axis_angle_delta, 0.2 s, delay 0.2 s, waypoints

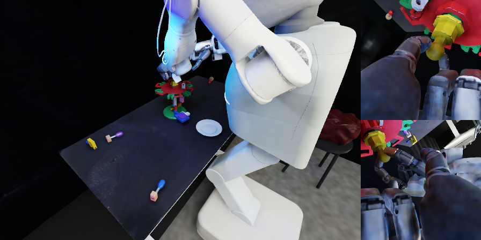R 444 -40 304, 12 60 -79, -99 0 -15, 61, tips -54 -59 203, -53 -133 204, -26 -75 100, -5 -78 93, 13 -85 83. L 508 10 243, 12 -49 -86, 97 24 -1, 23, tips -42 80 195, -43 112 196, -25 77 99, -4 79 94, 15 84 84. Camera -80 660 622, 51 -60 -62, -77 -64 0

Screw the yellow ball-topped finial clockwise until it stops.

right position: 0.0 0.0 0.0; rotation: 0.83 -0.51 0.25 0.1; gripper: 6.3; thumb: 0.0 -0.1 0.0; index: 0.0 0.1 0.0; middle: 0.0 0.0 0.0; little: 0.0 0.0 0.0
left position: 0.1 0.2 -0.1; rotation: 0.00 0.00 -1.00 24.5; gripper: 0.0; little: 0.0 0.0 0.0
